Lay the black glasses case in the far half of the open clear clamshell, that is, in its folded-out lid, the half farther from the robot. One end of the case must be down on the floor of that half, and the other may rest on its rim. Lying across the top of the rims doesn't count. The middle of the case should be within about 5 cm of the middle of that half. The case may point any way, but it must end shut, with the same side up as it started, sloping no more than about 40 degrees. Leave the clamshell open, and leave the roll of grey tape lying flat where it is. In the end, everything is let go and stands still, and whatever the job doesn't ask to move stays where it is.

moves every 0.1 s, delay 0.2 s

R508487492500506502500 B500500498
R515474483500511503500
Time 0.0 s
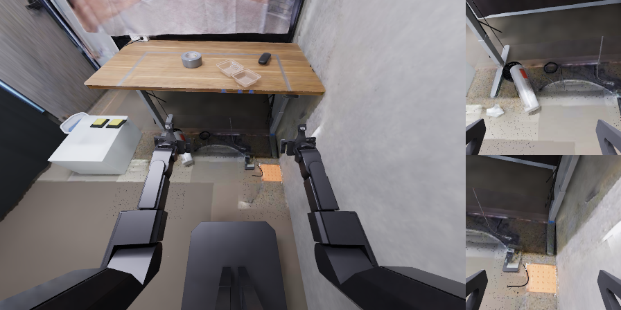C559 R573628353511553584598482498099e577606234 L429628353488552585599516505100e427606234

R519457479503515504500
R519456475502516505500
R519454475503516505500
R521453475503516504500
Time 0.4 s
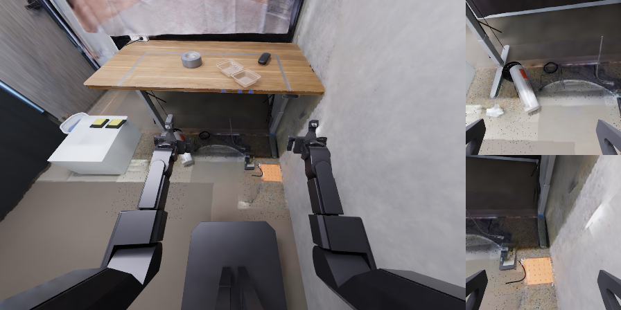C559 R580616346524555580597487480099e575607232 L429628353488552585599516505100e427606234

R521454474503517504500
R521453475503517504500
R521452477503516505500
R523448480505517504500
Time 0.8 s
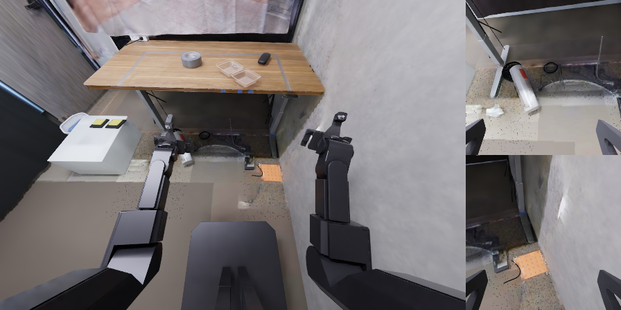C559 R589602335539559571590492457099e571608232 L429628353488552585599516505100e427606234

R522448481505517503500
R518454481504515504500
R511471490504508502500
R504485498505502500500e492501506
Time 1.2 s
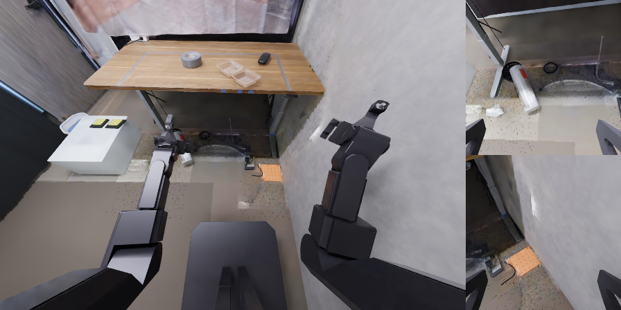C559 R599584326551561560577498437099e568608238 L429628353488552585599516505100e427606234

R500497498e492501500
R499499497
R500497498
R500497498
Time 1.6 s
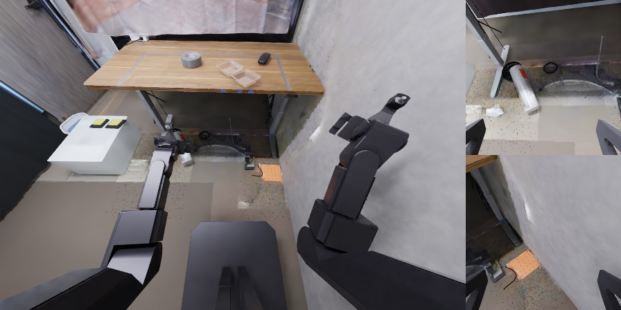C559 R599582326552560561577499436099e567608240 L429628353488552585599516505100e427606234

hold
hold
hold
hold
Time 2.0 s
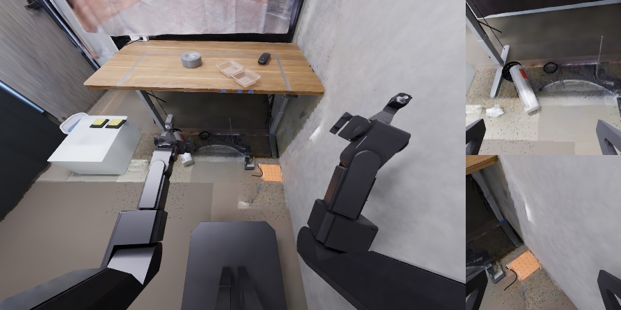C559 R599581325552559562576500436099e567608241 L429628353488552585599516505100e427606235

B505499503
B510498507
B515497510
B519497510
B520496511
B520496511
B520495511
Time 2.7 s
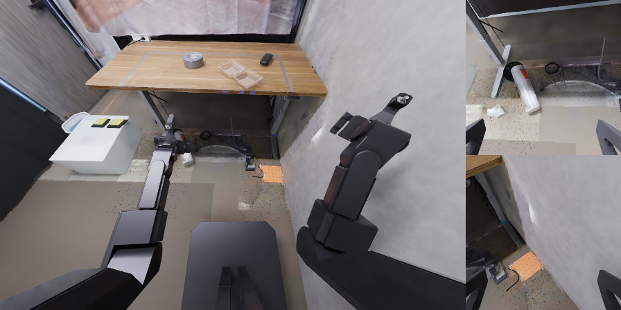C559 R599581325552559562576500435099e567608240 L429628353488552585599516505100e427606234

B520495511
B520495511
B521495511
B521495511
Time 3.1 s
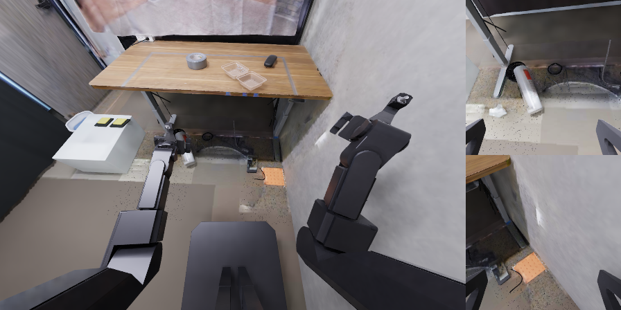C559 R599581325552559562576500436099e567608240 L429628353488552585599516505100e427606234

B521495511
B520495511
B520495511
B520495511
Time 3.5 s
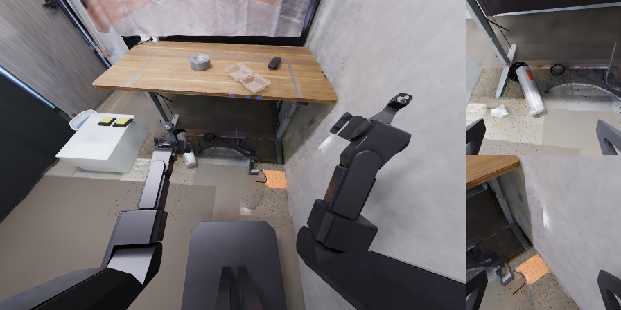C559 R599581325552559562576500436099e567608240 L429628353488552585599516505100e427606234

B520495511
B520495511
B520495511
B520495511
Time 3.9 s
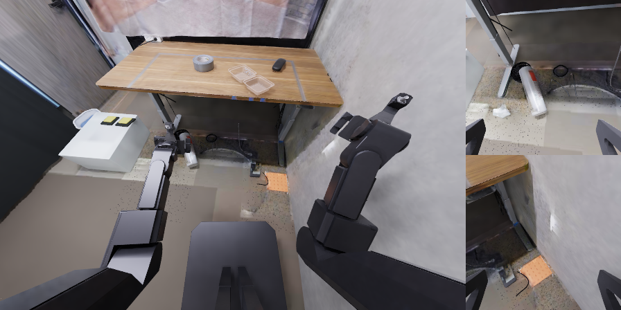C559 R599581325552559562576500436099e567608240 L429628353488552585599516505100e427606234

B520495512
B520495512
B521495511
B521495511
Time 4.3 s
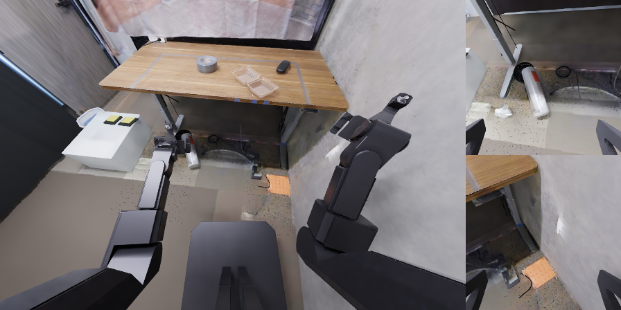C559 R599581325552559562576500436099e567608240 L429628353488552585599516505100e427606234

B521495511
B520495511
B520495511
B520495511
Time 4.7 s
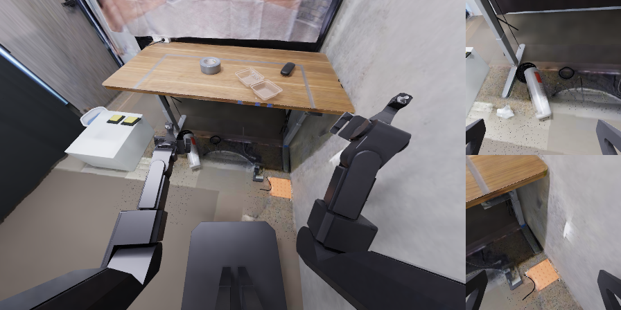C559 R599581325552559562576500436099e567608240 L429628353488552585599516505100e427606234

B520495511
B520495512
B520495512
B520495512
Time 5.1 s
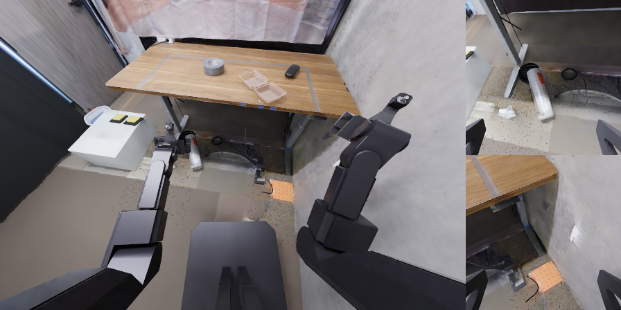C559 R599581325552559562576500436099e567608240 L429628353488552585599516505100e427606234

B520495511
B520495511
B520495511
B520495511
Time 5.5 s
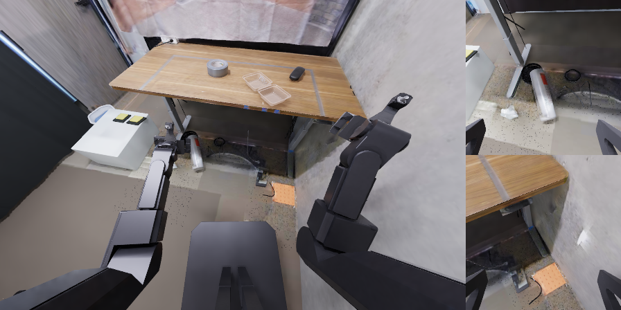C559 R599581325552559562576500436099e567608240 L429628353488552585599516505100e427606234

B520495511
B520495511
B520495511
B520495511
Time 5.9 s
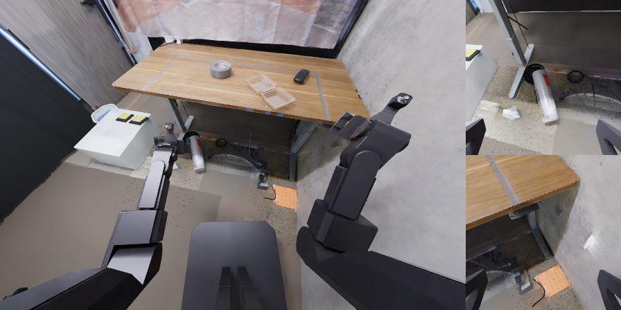C559 R599581325552559562576500436099e567608240 L429628353488552585599516505100e427606234

B520495511
B520495511
B520495511
B520495511
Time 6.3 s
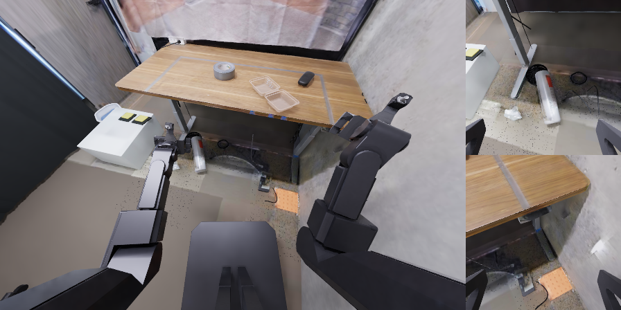C559 R599581325552559562576500436099e567608240 L429628353488552585599516505100e427606234

B520495512
B521496511
B521496511
B521496511
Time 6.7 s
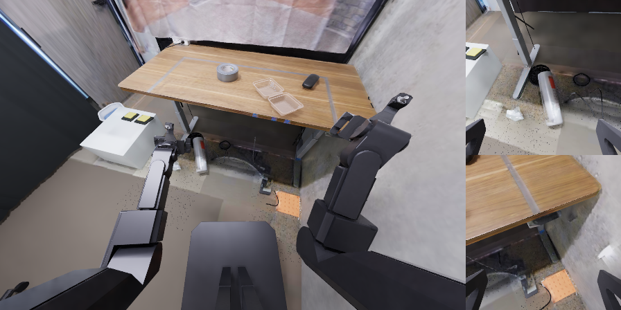C559 R599581325552559562576500436099e567608240 L429628353488552585599516505100e427606234

B521496511
B520497512
B520497511
B520498511
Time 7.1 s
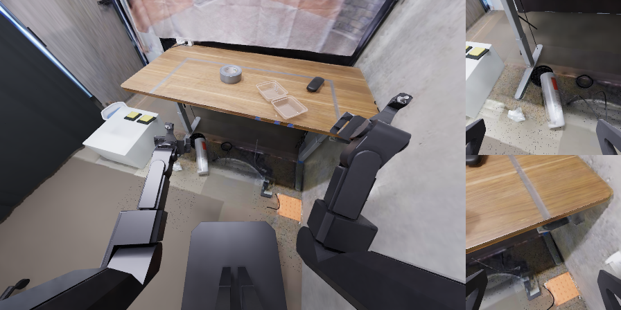C559 R599581325552559562576500436099e567608240 L429628353488552585599516505100e427606234

B521498512
B521498511
B521497512
B521497511
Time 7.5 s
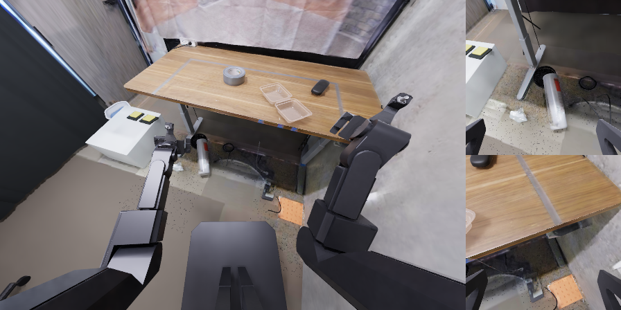C559 R599581325552559562576500436099e567608240 L429628353488552585599516505100e427606234

B521497511
B521497511
B521498512
B521498512
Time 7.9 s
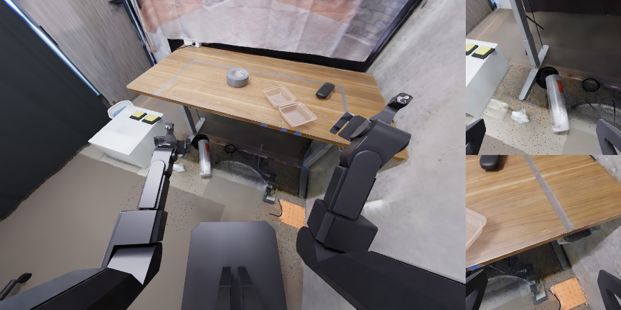C559 R599581325552559562576500436099e567608240 L429628353488552585599516505100e427606234

B521498512
B520498511
B520497511
B520497511
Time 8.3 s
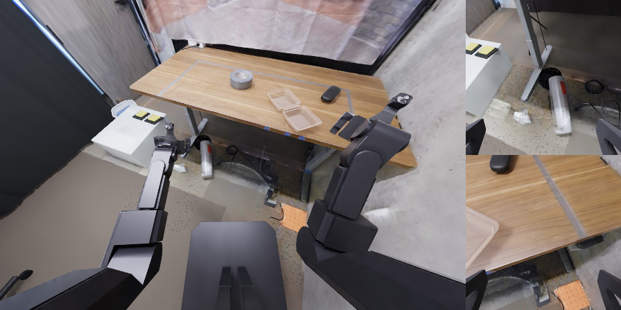C559 R599581325552559562576500436099e567608240 L429628353488552585599516505100e427606234

B521497511
B521497511
B521498511
B521498511
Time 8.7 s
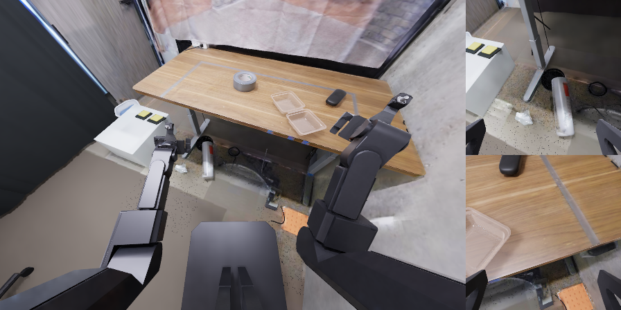C559 R599581325552559562576500436099e567608240 L429628353488552585599516505100e427606234

B521498511
B521497511
B521497512
B521497511
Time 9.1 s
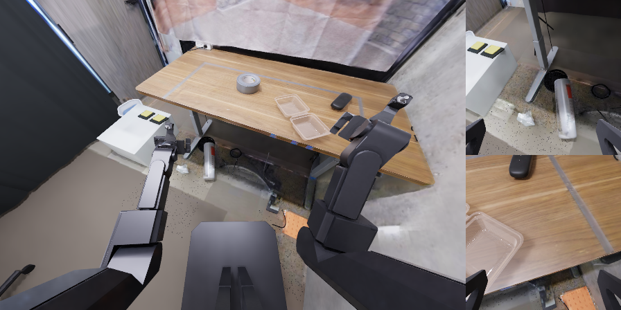C559 R599581325552559562576500436099e567608240 L429628353488552585599516505100e427606234

B521497511
B521497511
B521497512
B521498512
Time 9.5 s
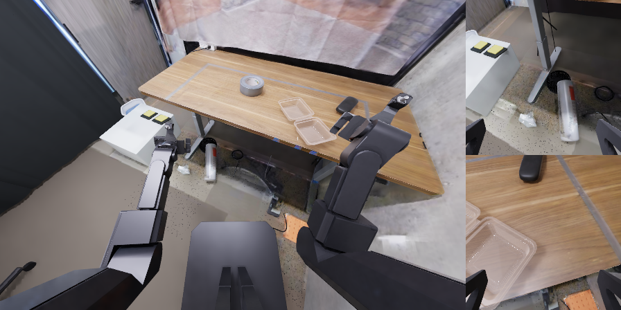C559 R599581325552559562576500436099e567608240 L429628353488552585599516505100e427606234

B521498512
B521498511
B520497511
B520497511
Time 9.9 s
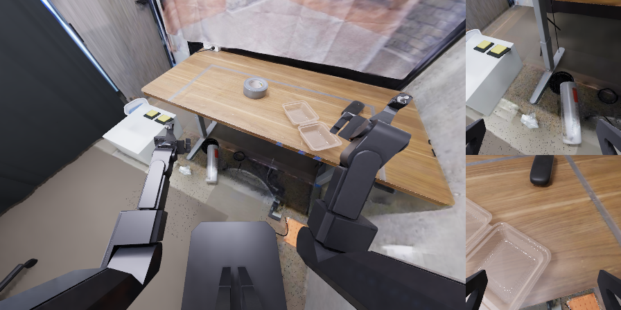C559 R599581325552559562576500436099e567608240 L429628353488552585599516505100e427606234

B520497511
B521497511
B521497511
B521497511
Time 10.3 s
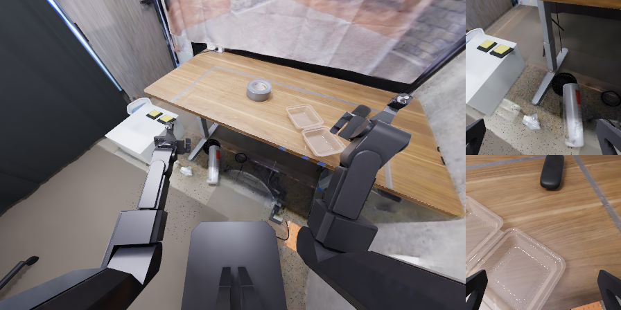C559 R599581325552559562576500436099e567608240 L429628353488552585599516505100e427606234

B521497511
B521498512
B521498511
B521498512
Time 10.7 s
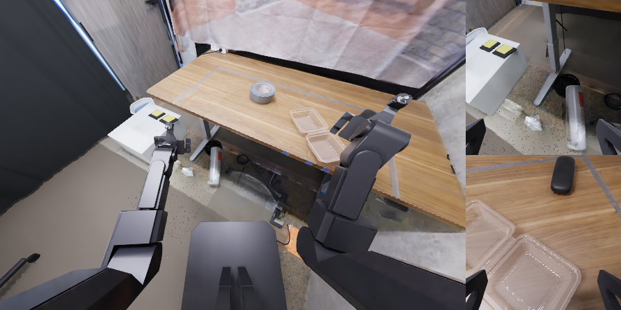C559 R599581325552559562576500436099e567608240 L429628353488552585599516505100e427606234

B521497511
B521497512
B521497512
B521497511
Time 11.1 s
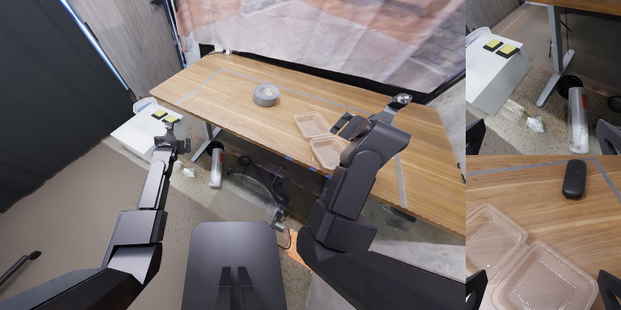C559 R599581325552559562576500436099e567608240 L429628353488552585599516505100e427606234

B521497511
B521497511
B521497511
B521497512
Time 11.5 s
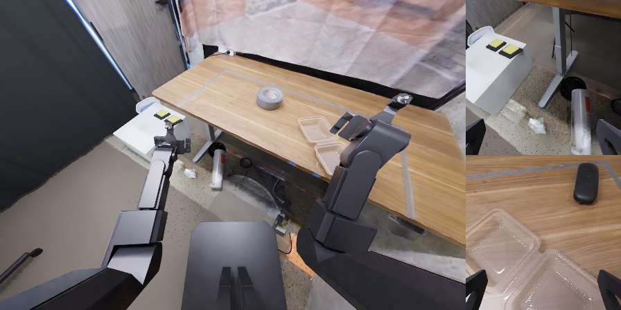C559 R599581325552559562576500436099e567608240 L429628353488552585599516505100e427606234

B521497512
B521497512
B521497511
B516498508
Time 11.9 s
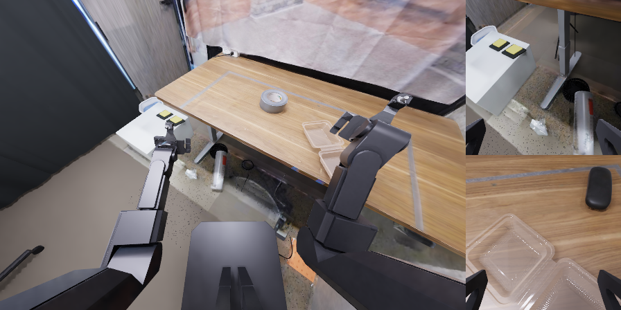C559 R599581325552559562576500436099e567608240 L429628353488552585599516505100e427606234

B511499504
B506500502
hold
hold
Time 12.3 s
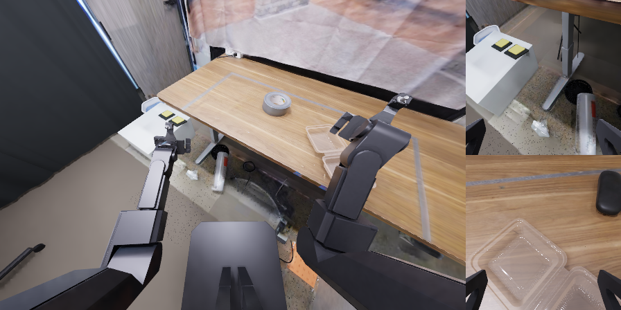C559 R599581325552559562576500436099e567608240 L429628353488552585599516505100e427606234

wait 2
R515504503498502502500
R529507505497504503500
R531504505497504502500
R533503505497504502500e508496513
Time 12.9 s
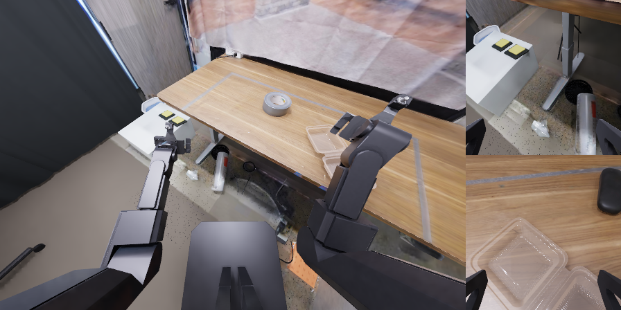C559 R604583326552562559575501434099e568607242 L429628353488552585599516505100e427606234

R535506507497504503500e506496515
R538507507498506504500
R538507506497505503500
R542506506496505503500
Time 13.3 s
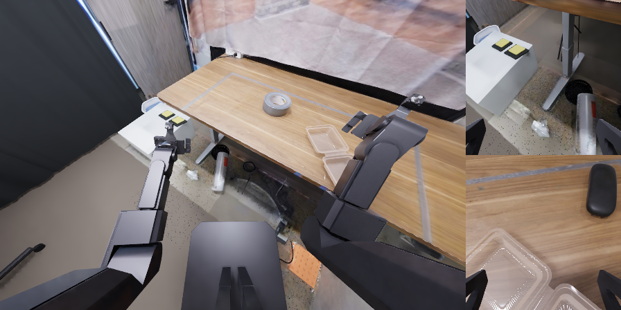C559 R614586328551566554572501431099e572606246 L429628353488552585599516505100e427606234

R540506506496505503500
R539506506497505504494e514491517
R540508506497505504494e513491517
R539507506497505505500
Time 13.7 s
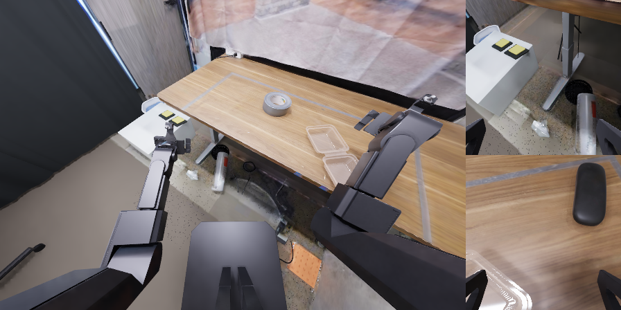C559 R630589331551572547568501426095e580602251 L429628353488552585599516505100e427606234

R540506505496505504500
R541506505497506504500
R538507506497505504500
R539508505496504504500
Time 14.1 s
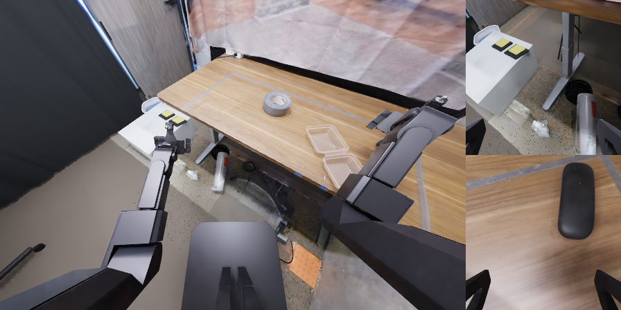C559 R644592333550576541563501422093e586598256 L429628353488552585599516505100e427606234

R538507505497505504500
R535505504497505504500e516485516
R524504503498503503500
R521503502499503502494
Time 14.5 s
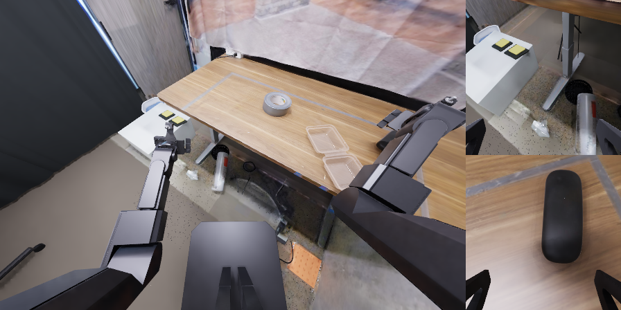C559 R655595336548580536560500420093e592594260 L429628353488552585599516505100e427606234

R521503500498503502494
R521500500498503502500
R518498500
R515499499
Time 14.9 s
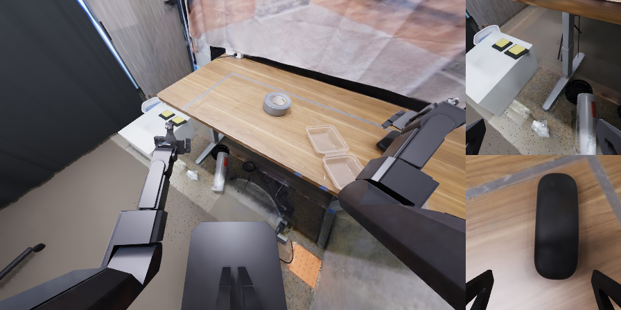C559 R661597337546582533558500418088e595591263 L429628353488552585599516505100e427606234

R513499499499502501500
R513498500
R514496501500502501500
R513498499e503494507
